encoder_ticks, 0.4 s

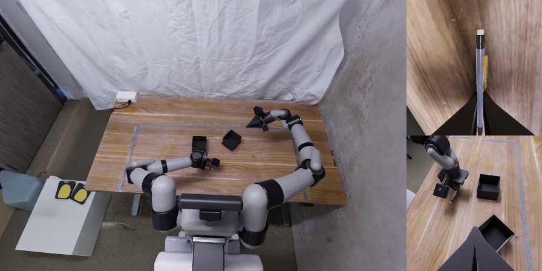R joints -58 54 -51 -71 45 -13 -88, 488 -195 264, -13 84 -53, 99 16 0, 0. L joints -40 37 -72 -115 -32 58 -69, 367 56 12, 1 0 -100, -98 19 -1, 6. Camera -160 8 1196, 53 3 -85, 4 -100 -1
1385,2662,1464,1244,2559,1899,1043,0,1598,2475,1224,735,1683,2707,1265,6

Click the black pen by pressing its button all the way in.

1385,2662,1464,1244,2559,1899,1043,0,1563,2489,1224,693,1696,2729,1233,1
